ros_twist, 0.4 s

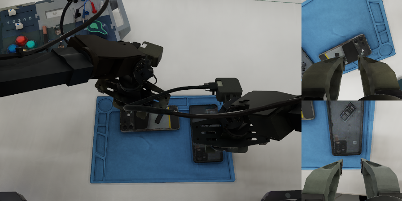R 187 -172 77, 0 0 -100, -1 -100 0, 32. L 269 23 105, 0 0 -100, 42 91 0, 22. Camera -6 -10 715, 45 -1 -89, -1 -100 0

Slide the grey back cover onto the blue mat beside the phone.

right_twist: {linear: {x: 0.002, y: -0.013, z: 0.025}, angular: {x: 0.00, y: 0.00, z: 0.00}}
right_gripper: {position: 0.031}
left_twist: {linear: {x: 0.000, y: 0.000, z: 0.000}, angular: {x: 0.00, y: 0.00, z: 0.00}}
left_gripper: {position: 0.023}
